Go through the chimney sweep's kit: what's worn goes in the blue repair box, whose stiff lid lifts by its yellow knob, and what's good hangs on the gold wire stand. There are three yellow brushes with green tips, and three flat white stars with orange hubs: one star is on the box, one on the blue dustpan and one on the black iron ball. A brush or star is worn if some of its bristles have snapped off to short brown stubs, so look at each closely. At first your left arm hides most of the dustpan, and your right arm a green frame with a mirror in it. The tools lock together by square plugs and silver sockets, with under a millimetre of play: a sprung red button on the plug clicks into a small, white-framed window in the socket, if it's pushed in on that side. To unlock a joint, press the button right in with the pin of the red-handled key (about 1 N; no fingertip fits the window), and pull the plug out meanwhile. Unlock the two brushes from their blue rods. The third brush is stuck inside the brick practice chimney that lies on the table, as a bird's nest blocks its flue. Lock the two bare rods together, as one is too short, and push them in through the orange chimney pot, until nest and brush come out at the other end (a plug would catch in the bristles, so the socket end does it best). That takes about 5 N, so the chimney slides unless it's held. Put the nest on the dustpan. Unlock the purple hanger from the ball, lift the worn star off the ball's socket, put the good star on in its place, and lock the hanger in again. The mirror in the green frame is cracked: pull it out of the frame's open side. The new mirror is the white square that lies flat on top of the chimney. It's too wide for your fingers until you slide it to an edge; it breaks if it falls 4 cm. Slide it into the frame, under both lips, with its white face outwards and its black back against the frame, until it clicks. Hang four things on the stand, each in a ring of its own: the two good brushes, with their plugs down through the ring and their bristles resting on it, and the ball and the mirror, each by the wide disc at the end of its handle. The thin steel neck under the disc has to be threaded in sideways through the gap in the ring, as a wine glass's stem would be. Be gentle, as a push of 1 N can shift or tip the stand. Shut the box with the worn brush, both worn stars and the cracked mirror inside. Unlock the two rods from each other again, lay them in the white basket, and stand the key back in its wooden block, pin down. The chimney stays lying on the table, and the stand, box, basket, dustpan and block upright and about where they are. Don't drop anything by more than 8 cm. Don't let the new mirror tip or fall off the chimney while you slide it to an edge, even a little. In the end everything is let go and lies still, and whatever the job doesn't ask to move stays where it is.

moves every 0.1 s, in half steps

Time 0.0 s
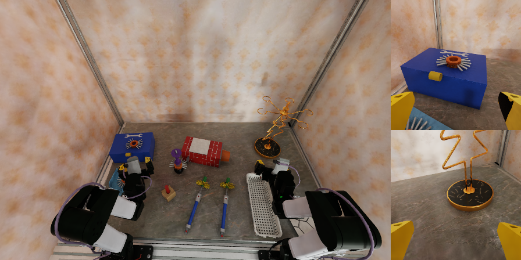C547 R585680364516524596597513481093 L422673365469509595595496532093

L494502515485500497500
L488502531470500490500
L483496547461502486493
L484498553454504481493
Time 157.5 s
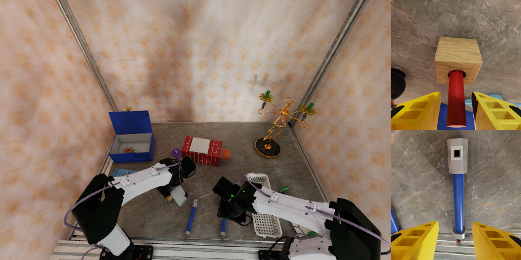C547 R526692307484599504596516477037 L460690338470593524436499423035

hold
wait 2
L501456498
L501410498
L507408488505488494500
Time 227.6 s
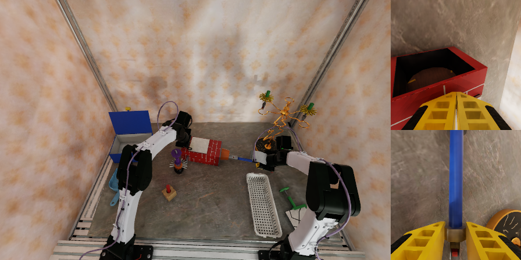C547 R577694375467582546521459589022 L483684403519587546518451585000

R510484520512496494490 L493562475481500506500
R510484520512498494490 L493562475480500507500
R507486518511500495490 L493562475480500507500
R505486516508500496490 L493562475481500506500
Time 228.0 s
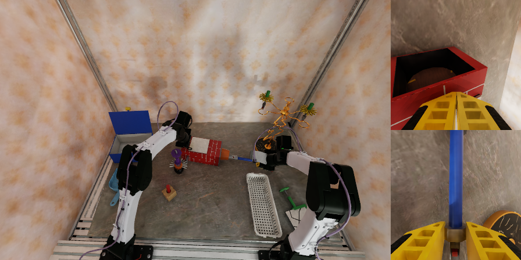C547 R577693376467582547518456588022 L483684403519587546518451585000

R506488512507502498490 L493562475482500507500
R506490512 L493562475481500506500
R506490509 L493562475481500506500
R502492507 L493562475481500506500
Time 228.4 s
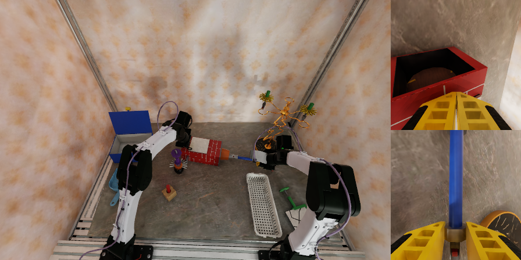C547 R577693377467581549517454587022 L483684403519587546518451585000

R504494505 L494562474480500507500
R503496502 L493562475480500507500
L493562475481500506500
L493562475481500506500
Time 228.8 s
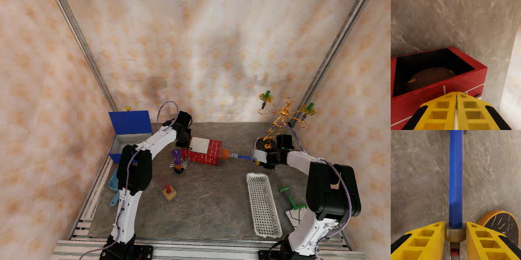C547 R577692378467580550517453587022 L483684403519587546518451585000

L493562475480500507500
L493562475480500507500
L493562475481500506500
L493562475481500506500
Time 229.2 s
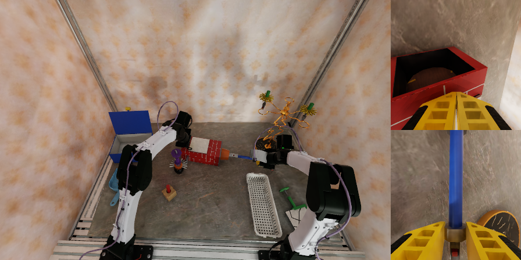C547 R577692378467580550518453587022 L483684403519587546518451585000

L493562475481500506500
L494562474481500506500
L493562475481500506500
L493562475481500506500
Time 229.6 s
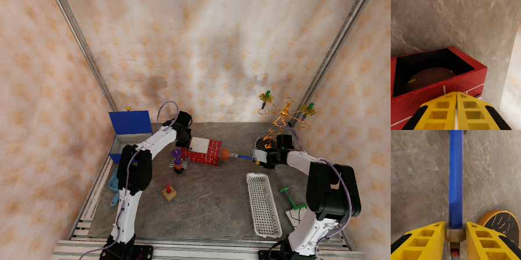C547 R577692378467580550518453587022 L483684403519587546518451585000

L494562474481500506500
R496502499 L494562474481500506500
R487504501 L494562474480500507500
R487504501 L493562475481500506500
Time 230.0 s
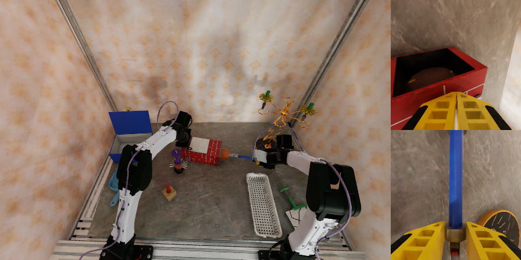C547 R577692378468580550518453587022 L483684403519587546518451585000

R483504503 L493562475482500507500
R482504504 L494562474480500507500
R481504506 L493562475480500507500
R478504506 L493562475481500506500
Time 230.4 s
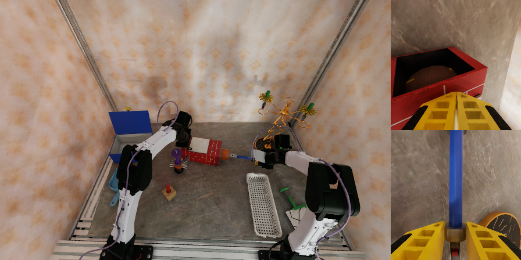C547 R576692378469581549518454587022 L483684403519587546518451585000

R477504508 L493562475481500506500
R477504508 L493562475482500507500
R476504510 L494562474480500507500
R470504510 L493562475480500507500
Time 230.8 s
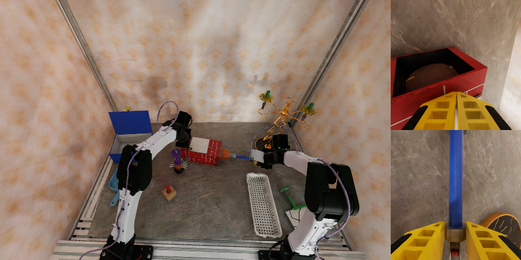C547 R575693378470582549519454587022 L483684403519587546518451585000

R467504511 L493562475481500506500
R462504512 L493562475481500506500
R458506514 L494562474480500507500
R461506513 L494562474480500507500
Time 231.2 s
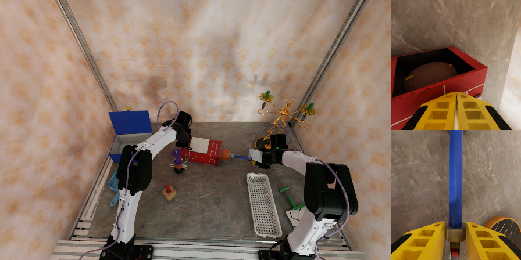C547 R573692378470582549519455587022 L483684403519587546518451585000

R462506515 L494562474480500507500
R461506516502496504490 L494562474481500506500
R458506517502496504490 L494562474481500506500
R457508518504496505490 L494562474480500507500
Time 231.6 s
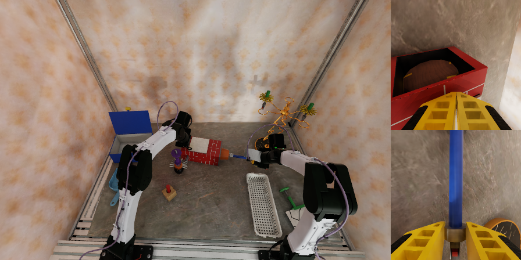C547 R571692379470582549519454587022 L483684403518587546518451585000

R455510517504496505490 L494562474480500507500
R454510516502496507490 L497562473481502506500
R450510518504494505490 L497562473481502506500
R447510518502494507490 L498562472481502506500
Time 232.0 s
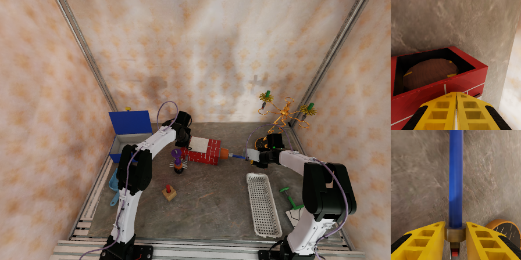C547 R570692379472582549519454587022 L482684404518587546517451585000

R447510518502494507490 L500562470481502506500
R447512518503494510490 L500562470481502506500
R444512519503494510490 L500562470479502505500
R447514518503494510490 L501562468479502505500
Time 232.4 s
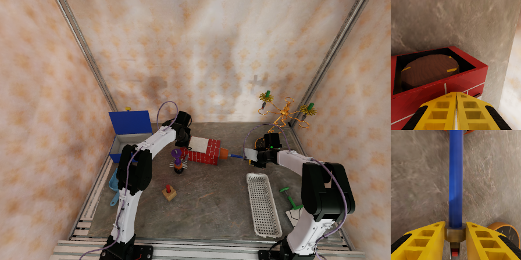C547 R567692380473582550519454587022 L482684404517587547517451585000

R443514520503492510490 L501562468479502505500
R445514522503492510490 L501562468479502505500
R445514522503492510490 L501562468478502506500
R445514522502494511490 L501562468479502505500
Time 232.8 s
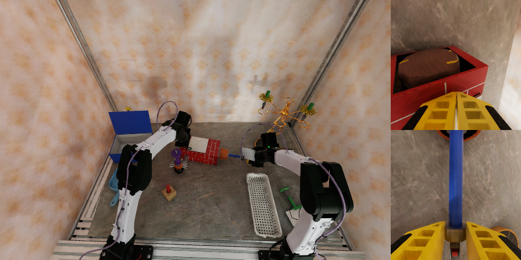C547 R565692380473582550519454587022 L482684404517587547517451585000

R445516522502494511490 L501562468479502505500
R447516521502494511490 L501562468478502506500
R447516518503494510490 L501562468478502506500
R449516519503494510490 L501562468479502505500
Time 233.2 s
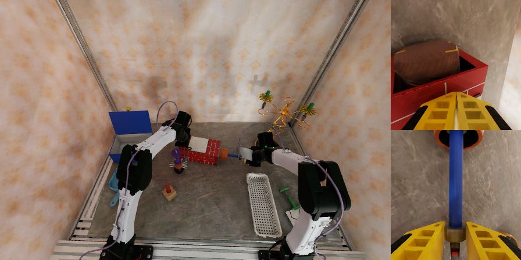C547 R562692381472582549519454587022 L482684404517587547517451585000

R451516519503494510490 L501562468479502505500
R450516521503494510490 L501562468479502505500
R450516521503494510490 L501562468479502505500
R450516521505494511490 L501562468479502505500
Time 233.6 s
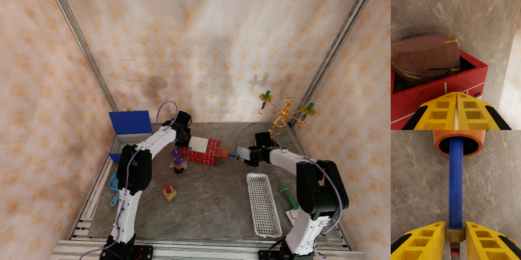C547 R559692381472582549519455587022 L482684404517587547517451585000

R450516521505494511490 L501562468479502505500
R449516522503494510490 L501562468478502506500
R449516522503494510490 L501562468478502506500
R449516522504494508490 L501562468479502505500
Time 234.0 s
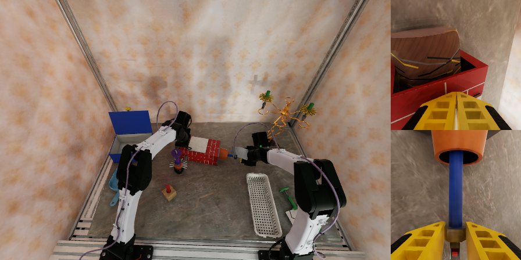C547 R556692382471582549519454587022 L482684404517587547517451585000

R453516520503494510490 L501562468479504505500
R459516519503496510490 L501562468478504506500
R461516519503496510490 L501562468478502506500
R461516519503496510490 L501562468479502505500
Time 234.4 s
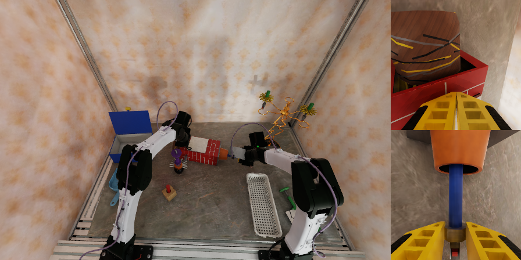C547 R553693383470582549518454587022 L482684404517587547517451585000

R460516521504496508490 L501562468479502505500
R460516521502496507490 L501562468479502505500
R463518520502496507490 L501562468478502506500
R465520517501498506490 L501562468478502506500
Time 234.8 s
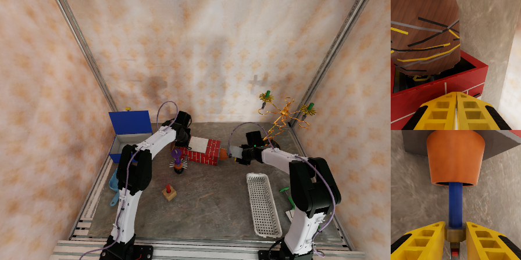C547 R549692384469580550518453586022 L482684404517587547517451585000

R471526513 L501562468479502505500
R471526513 L501562468478502506500
R472526514 L501562468478502506500
R477526515 L501562468478504506500
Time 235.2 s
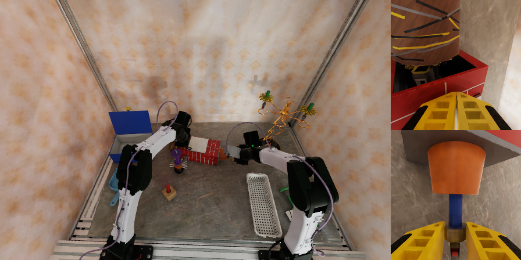C547 R546692384468580550519454587022 L482684404517587547517451585000

R485524514 L501562468479502505500
R488524513 L501562468479504505500
R489524512 L501562468478504506500
R489526512 L501562468478502506500
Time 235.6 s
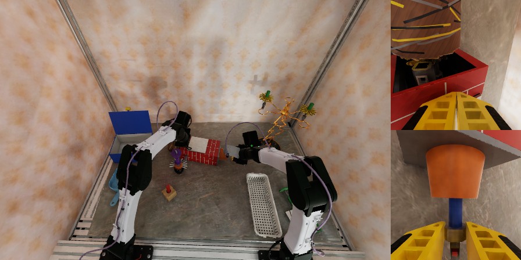C547 R546693385468580550519453586022 L482684404517587547517451585000

R491522509 L501562468478502506500
R492514504 L501562468479504505500
R496506502 L502562467479504505500
L501562468479502505500
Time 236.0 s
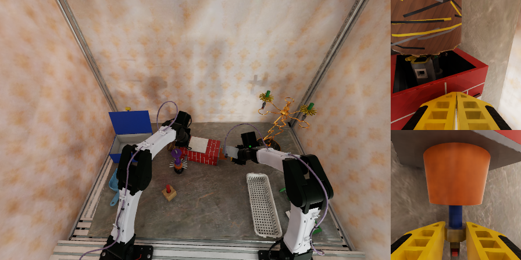C547 R545695386467580550519453586022 L482684404517587547517451585000

L501562468478502506500
L501562468478502506500
L501562468479504505500
R496500499 L501562468479502505500
R490500500 L501562468478502506500
R486500502 L501562468479502505500
R484502501 L501562468478502506500
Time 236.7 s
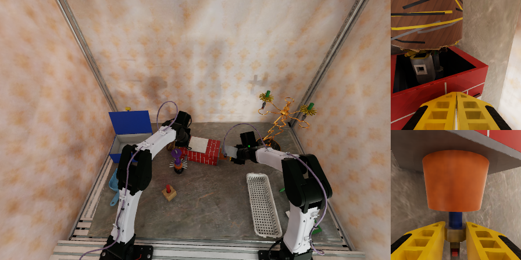C547 R543695387467580550519453586022 L482684404517587547517451585000

R490502500 L501562468478504506500
R497504498 L501562468479502505500
L501562468479502505500
R502502497 L501562468478502506500
R502502497 L501562468478504506500
R502502497 L501562468478504506500
R502502497 L501562468478502506500
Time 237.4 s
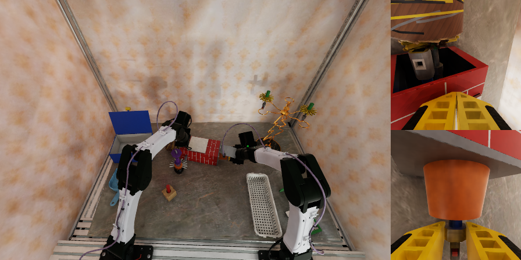C547 R542695387466580550519453586022 L482684404517587547517451585000

L501562468479502505500
R504502498 L501562468478502506500
R504502498 L501562468478502506500
R502502497 L501562468479502505500
L501562468479502505500
L501562468478504506500
L501562468478504506500
L501562468478502506500
L501562468479502505500
L501562468479502505500
L501562468478504506500
L501562468478504506500
L501562468479502505500
L501562468479502505500
R508500496 L504562468479504505500
R514500495 L501562468478504506500
R515500493 L501562468478504506500
R519500491 L501562468478502506500
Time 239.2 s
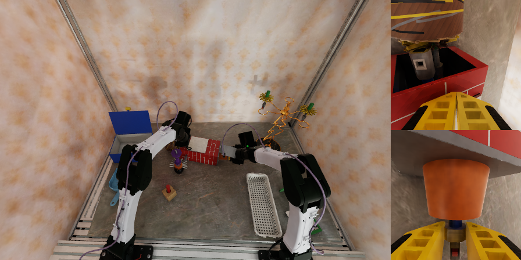C547 R542695387467580550519453586022 L482684404517587547517450585000

R521500491 L501562468479502505500
R523498489 L502562467479504505500
R524494490 L501562468478502506500
R524492490 L501562468478502506500
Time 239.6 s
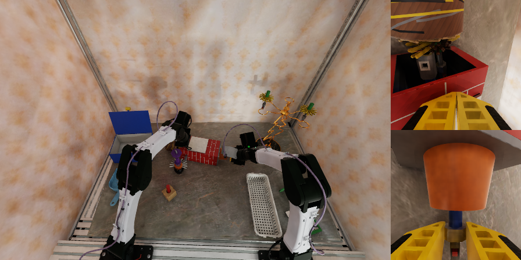C547 R544696386468581550519454587022 L482684404517587547517451585000

R521488491 L501562468478504506500
R521486491 L501562468479504505500
R520482490502494504490 L501562468479502505500
R518480489502494504490 L501562468479502505500
